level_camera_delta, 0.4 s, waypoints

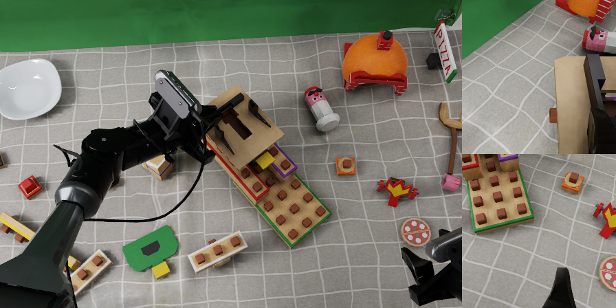R 279 760 170, -29 71 64, 91 0 41, 57. L -31 805 402, 68 49 55, 63 -1 -77, 10. Camera 929, 0 92 38, 100 0 0

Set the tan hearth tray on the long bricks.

R500500500500500500501 L508512491500499502490
